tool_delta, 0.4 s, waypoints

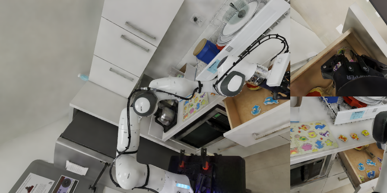R 127 676 559, 11 95 -28, -91 -2 -42, 31. Camera 567, -32 16 93, 46 89 0

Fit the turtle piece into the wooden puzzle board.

R500497503501500501501
